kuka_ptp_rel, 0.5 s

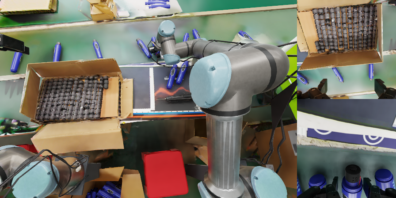R joints 106 -44 83 -151 -92 4, 739 -41 15, 37 8 -92, -21 98 0, 51. L joints 72 -125 112 -103 -81 -16, 378 441 412, 45 2 -89, 0 100 2, 87. Camera 70 8 758, 40 1 -92, 2 -100 0

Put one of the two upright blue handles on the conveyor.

R: PTP_REL {A1 3.23, A2 -17.07, A3 18.21, A4 0.89, A5 -5.22, A6 15.39}
R: GRIP(57.9)
